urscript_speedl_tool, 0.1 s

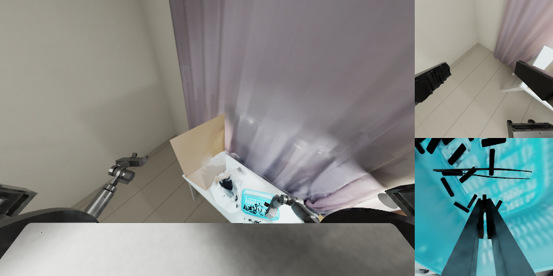R 484 1212 273, 0 100 0, 63 0 78, 4. L -528 874 574, 0 67 74, 100 0 -1, 96. Base. Camera 1237, -1 75 66, 100 1 0

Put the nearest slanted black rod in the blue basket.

speedl(in_tool([0.000, 0.000, 0.000, 0.00, 0.00, 0.00]), a=5) # right
rq_move(255) # right
speedl(in_tool([0.000, 0.000, 0.000, 0.00, 0.00, 0.00]), a=5) # left
rq_move(1) # left
set_base([0.000, 0.000, 0.00])
